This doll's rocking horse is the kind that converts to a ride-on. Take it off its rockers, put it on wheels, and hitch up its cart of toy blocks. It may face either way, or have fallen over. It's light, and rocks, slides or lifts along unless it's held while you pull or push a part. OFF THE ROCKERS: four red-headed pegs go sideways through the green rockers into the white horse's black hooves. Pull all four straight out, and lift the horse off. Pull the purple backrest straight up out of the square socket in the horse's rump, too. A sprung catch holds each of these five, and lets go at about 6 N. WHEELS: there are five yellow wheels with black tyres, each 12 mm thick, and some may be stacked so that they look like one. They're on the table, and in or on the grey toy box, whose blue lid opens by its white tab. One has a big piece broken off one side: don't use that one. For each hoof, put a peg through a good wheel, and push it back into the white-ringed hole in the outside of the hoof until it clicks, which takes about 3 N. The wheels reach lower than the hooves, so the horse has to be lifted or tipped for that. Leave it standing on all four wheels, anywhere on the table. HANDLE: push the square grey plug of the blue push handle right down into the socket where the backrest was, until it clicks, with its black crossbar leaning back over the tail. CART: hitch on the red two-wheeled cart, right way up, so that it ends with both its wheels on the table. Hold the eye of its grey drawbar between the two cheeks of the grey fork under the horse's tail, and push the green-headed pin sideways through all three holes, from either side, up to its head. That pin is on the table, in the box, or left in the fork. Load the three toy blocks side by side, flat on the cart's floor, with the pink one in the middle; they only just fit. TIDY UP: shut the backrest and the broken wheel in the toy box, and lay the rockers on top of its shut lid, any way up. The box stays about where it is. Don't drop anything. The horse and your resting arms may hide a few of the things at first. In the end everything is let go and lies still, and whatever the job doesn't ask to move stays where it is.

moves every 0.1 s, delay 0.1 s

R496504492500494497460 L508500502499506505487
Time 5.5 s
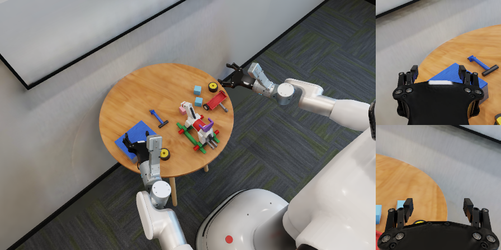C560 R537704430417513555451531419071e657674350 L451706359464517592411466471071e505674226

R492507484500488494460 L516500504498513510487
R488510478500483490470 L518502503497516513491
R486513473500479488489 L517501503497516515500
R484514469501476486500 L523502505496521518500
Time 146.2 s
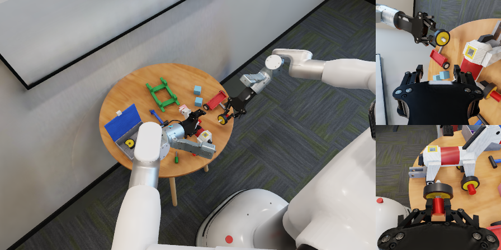C560 R538714379432551447562501422016e647651377 L510698367558556560530418548054e474634252

R507509496 L489529492495512514500
R504504498 L494528495497508508500
R502502498 L496522497498504505500
R502502498 L499517497498502503500
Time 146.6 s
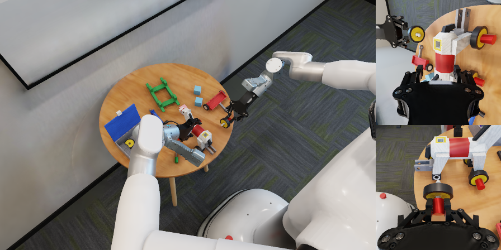C560 R540717378434552446564501423016e647652376 L506709364554569547552428546054e475633258

R501502499 L500508499
R501502499 L501503500
R501501499
R501501499
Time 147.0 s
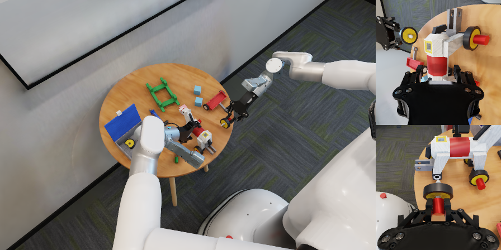C560 R540717378434552445564501424016e647652376 L506712363554571546554430546054e475634260

R501501499
R501501499
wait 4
L504504502500499501500
L507508505500498502500
L511509505
L511510506500500501500
L508509505
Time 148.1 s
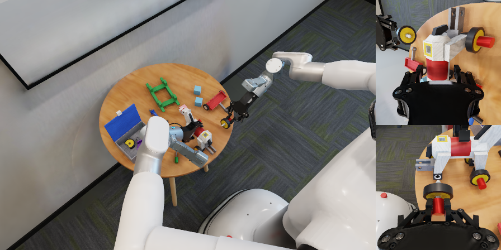C560 R540717377435552445565501424016e647652376 L508715365551572547554430547054e476635261

L506507504
L502504503500499500460
L501502501500499500460
L500500500500500500460
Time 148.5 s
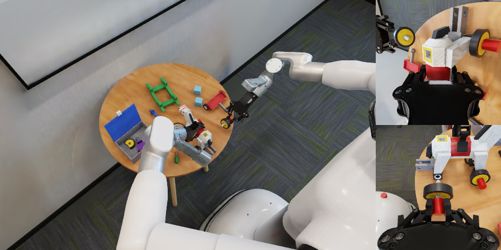C560 R540717377435552445565501424016e647652376 L510717367551572547555431547041e477636263

L500500500500500500460
L500500500500500500460
L499500500500500500460
R497507497 L500493500
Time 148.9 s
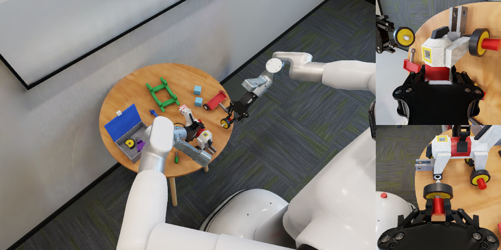C560 R540717377435552445565501424016e647652376 L510717367551572547554431547040e477636263

R493514493 L501486501499500501490
R489520490 L505485508497501504490
R488523489e484507499 L510486516495502506490
R490518491e486505499 L512489516496502505490
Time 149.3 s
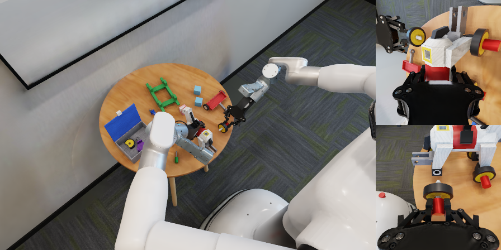C560 R537724374435552445565501424016e644654375 L512715367549576543557435551040e477634264

R493511495 L508491513497501504490
R494503500 L502495507
R498501501 L501495505
L499496503
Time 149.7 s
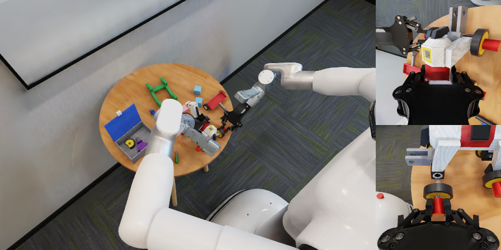C560 R535728372435552445565500424016e640656375 L515713370546580538561440552040e478632270

L498496502
L499496502
L499496503
L499496503
L499496502
L499496502
L498496503
L498496503
L499496502
L500496502
L499496502
L499496503
L499496503
L499496502
L499496502
L499496502
L499496502
L499496503
L498497502
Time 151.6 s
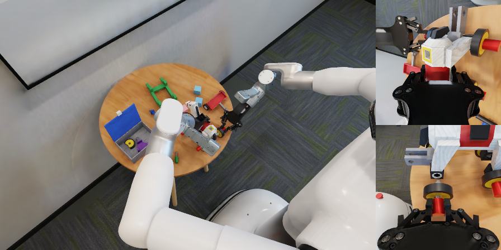C560 R535728373435552445565501424016e640656375 L515713370546580539561440552040e478632270

L499498501
L499498501
L499498501
R499501498499499500490 L499498501
R498502496499499501490 L499498501
R495500494
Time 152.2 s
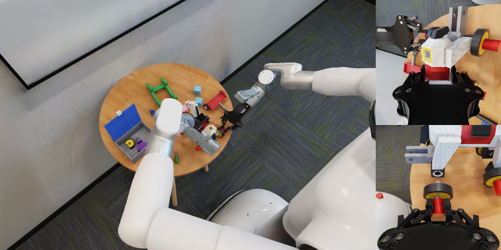C560 R535728373435552445565501424016e640656375 L515713371546580539561440552040e478632270

R494499493
R494499493
R494498493
R494499493
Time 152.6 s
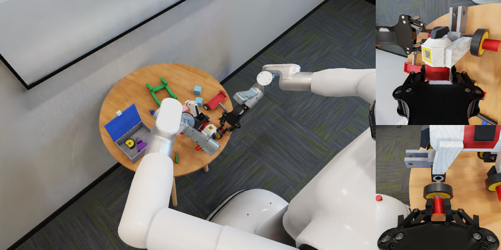C560 R533728371434551445565501424016e639656375 L515712371546580539561440552040e478632270

R495499494
R495498494
R494498493
R494498492
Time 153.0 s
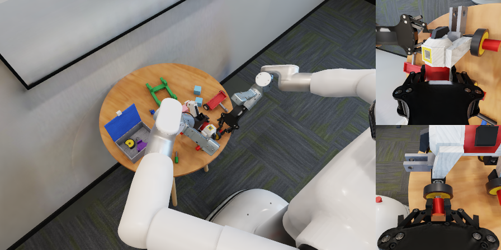C560 R531728370434551445565500424016e638657375 L514713371545580539561440552040e478632270

R494498492
R495499493
R496499493
R497499495
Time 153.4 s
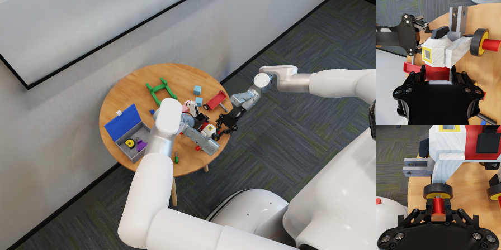C560 R530727368434551445565501424016e638657374 L514713371545580539561440552040e478632270

R499500496
R499500497
R500500497
R500500497
R500500497
R500500497
R500500497
R500500498
R500500498
R500500498
R500500498
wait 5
R500500498499499500514
R500500499499499500512
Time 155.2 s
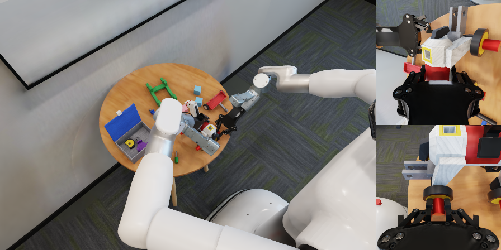C560 R529727367435551444565501424016e637657374 L514712371545580539561440552040e478632270

R500500500500500500509
R499500503
R499499503
R499499503
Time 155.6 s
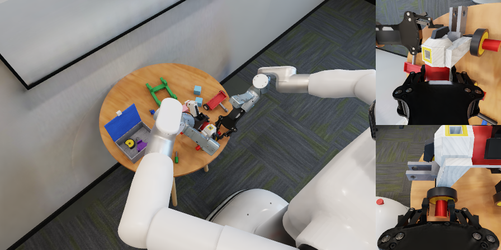C560 R529727366436551443566500425026e637657374 L514712371545580539561440552040e478632270

R499499503
R502496507
R506493511
R510490514 L499502500503500497490
R512488517 L499504500506501494490
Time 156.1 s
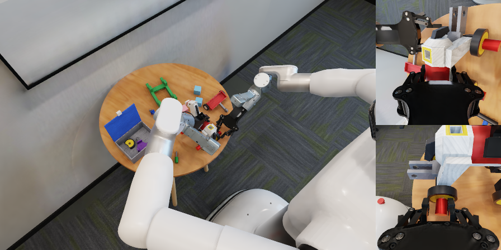C560 R531726367436551443566500425026e638656375 L515712371547579540560438551040e478632269

R510490515 L497509497506500493490
R506493512 L496512496506499492490
R502495507 L498514496503499495490
R500497505 L497517496
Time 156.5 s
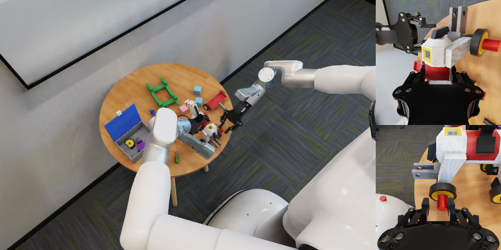C560 R535723371436551443566500425026e641654376 L515713372555569547554428544040e478636267

R500498505 L499511498
R500498505 L500506498
R500498505 L501504498
R500498505 L500503498
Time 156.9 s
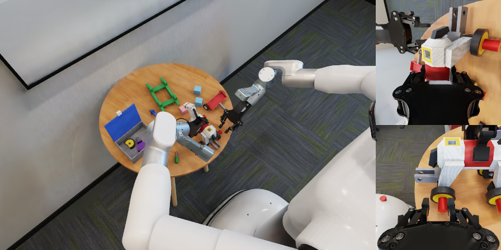C560 R535723371436551443566500425026e641654376 L514716371555569547553428544040e479638267

R500498505 L500503498
R499498505 L500504498
R499499504 L500503498
R500499502 L500503498
L500504498
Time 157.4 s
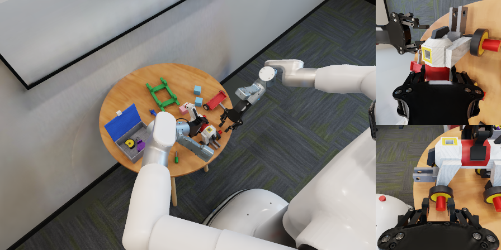C560 R535723372435551444566500425026e642654376 L514716371555569547553428544040e479638267

L500504498
L500503498
L500503498
L500504498
L500504498
L500503498
L500503498
L500504498
L500504498
L500503498
L500503498
L500504498
L500504498
L500503498
L500503498
L500504498
L500504498499500500514
L500503498499500500512
L500503498499500500510
L500504498
L500504498
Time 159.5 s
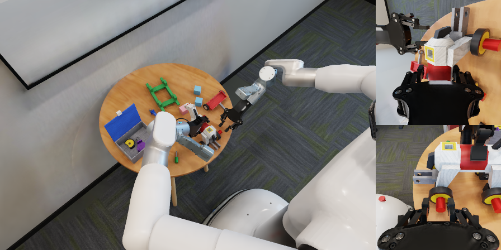C560 R535722372435551444566500425026e642654376 L515716372555569547552427544051e479638267

L499504497
L499504497
L493496493
L486488488
L469482489501491503491
L457481492502481505491
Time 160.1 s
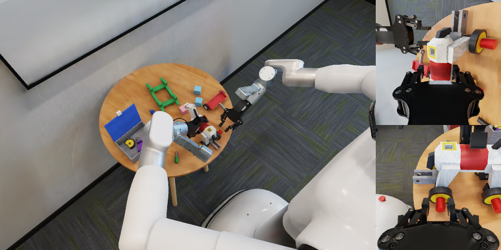C560 R535722372435551444566500425026e642654376 L512712370554569549551427545050e477636263

L449485494500473507493
L447488497499469507500
L448488498498467505500
L448488498497467504500
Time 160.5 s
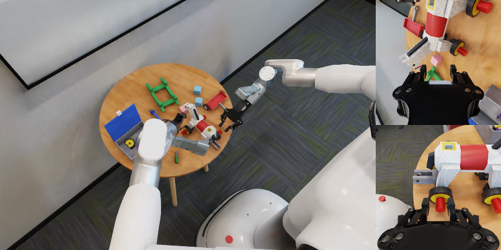C560 R535722372435551444566500425026e642654376 L491704370524571566535431563042e473632251

L448487499496466502500
L448487500495465500500
L447487500493465498500
L448486502492465496500
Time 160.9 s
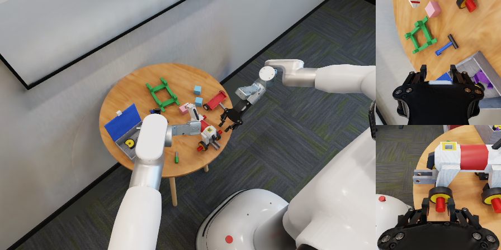C560 R535722372435551444566500425026e642654376 L468699370489576564499436577042e473630250

L447485503492465494500e505500532
L449485504493466493500e508498539
L458488503494472492500
L465490503494477492500
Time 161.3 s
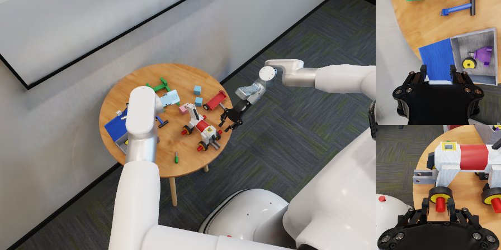C560 R535722372435551444566500425026e642654376 L447693371469585544455447572042e475629262

L474493502496483494500
L482495501498489496500
L492500499498495498500
L497502498
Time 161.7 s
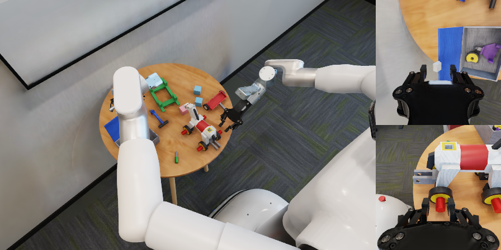C560 R535722372435551444566500425026e642654376 L438690372468589533437454563042e478626272

L500503498
L499503497
L499503497
L499503497
L500503497
L500503498
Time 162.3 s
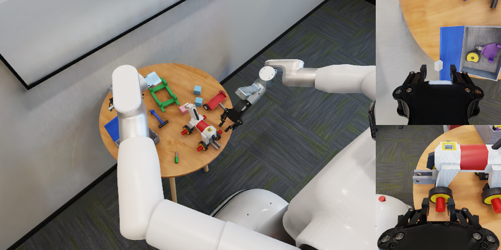C560 R535722372435551444566500425026e642654376 L438690372468589532436454562042e478626273

L500502499
L500502499
L500502498
L500502498
L500502498
L499502498
L499502498
L499502499
L499502499
L500501499
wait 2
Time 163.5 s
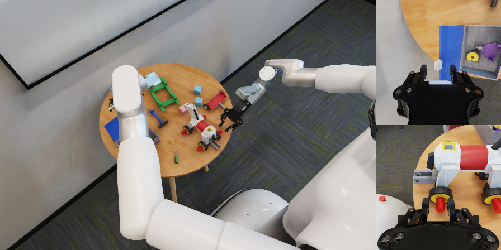C560 R535722372435551444566500425026e642654376 L438690372468589532436455562042e479626273

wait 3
L497509502
L494517505
L495522504500500501500
L496522504501500501500
L510514491507500507500
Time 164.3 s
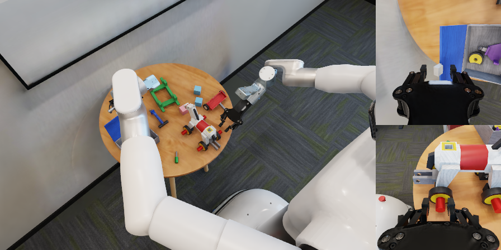C560 R535722372435551444566500424026e642654376 L435696374467588533437453562042e479629273

L522505479513500513500
L532509468516502517500
L535517464517501518500
L537529465517501517500
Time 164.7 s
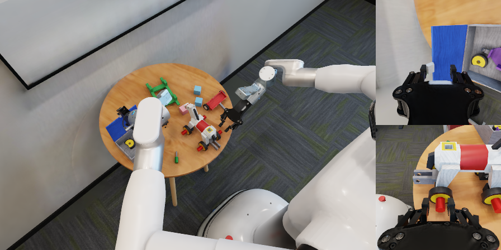C560 R535722372435551444566500424026e642654376 L442696367448570550450428549042e477638256

L536538467516501516500
L531544468515501515500
L529547471515501515500
L522545477512500512500
